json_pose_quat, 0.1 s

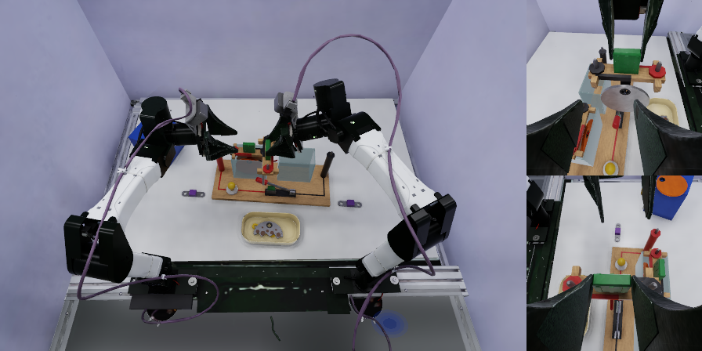R 291 -12 319, 1 95 -32, 100 -1 -1, 40. L 308 85 320, 10 -99 -3, -100 -10 -2, 55. Camera -167 9 942, 50 -1 -86, 0 -100 0
{"right": {"position": [0.291, -0.012, 0.319], "rotation": [0.411, -0.580, -0.569, -0.413], "gripper": 0.040}, "left": {"position": [0.308, 0.085, 0.320], "rotation": [0.463, 0.529, -0.486, 0.519], "gripper": 0.055}}

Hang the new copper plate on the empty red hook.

{"right": {"position": [0.294, -0.014, 0.329], "rotation": [0.398, -0.595, -0.547, -0.434], "gripper": 0.026}, "left": {"position": [0.303, 0.095, 0.322], "rotation": [0.494, 0.531, -0.430, 0.538], "gripper": 0.056}}
